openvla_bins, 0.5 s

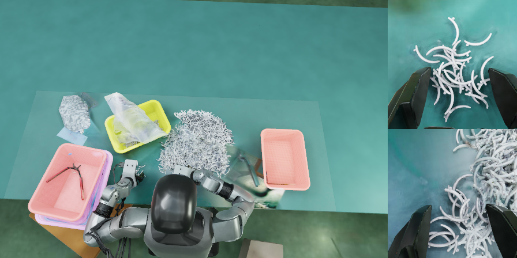R -59 211 1100, -60 14 78, 24 -90 35, 51. L -259 198 1102, 7 -19 98, 99 14 -5, 58. Camera 1113, 1 -37 -93

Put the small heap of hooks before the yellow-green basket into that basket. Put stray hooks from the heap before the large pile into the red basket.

128 128 128 128 128 126 0 129 127 128 129 129 128 24
